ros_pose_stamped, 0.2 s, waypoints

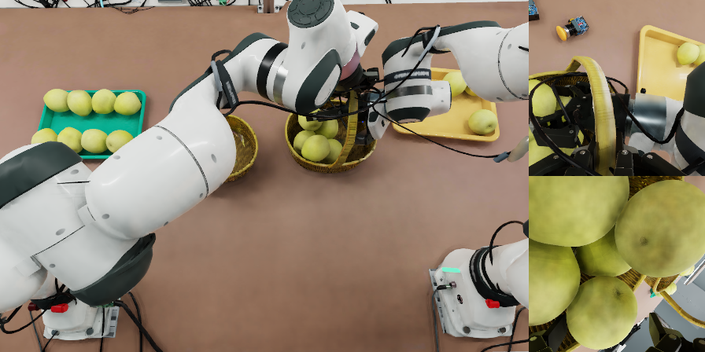R 450 -117 102, 17 83 -52, -54 52 66, 88. L 406 -193 272, 19 -42 -89, -4 -91 42, 21. Camera -53 20 938, 35 1 -94, -1 -100 -1
right_pose: {position: {x: 0.4498, y: -0.1173, z: 0.1017}, orientation: {x: -0.212, y: 0.847, z: 0.440, w: 0.211}}
right_gripper: {position: 0.0885}
left_pose: {position: {x: 0.4055, y: -0.1925, z: 0.2723}, orientation: {x: 0.972, y: 0.002, z: 0.098, w: 0.215}}
left_gripper: {position: 0.0207}

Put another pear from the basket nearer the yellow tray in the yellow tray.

right_pose: {position: {x: 0.4566, y: -0.1132, z: 0.0912}, orientation: {x: -0.213, y: 0.850, z: 0.432, w: 0.216}}
right_gripper: {position: 0.0888}
left_pose: {position: {x: 0.4062, y: -0.1923, z: 0.2716}, orientation: {x: 0.971, y: 0.006, z: 0.100, w: 0.215}}
left_gripper: {position: 0.0000}
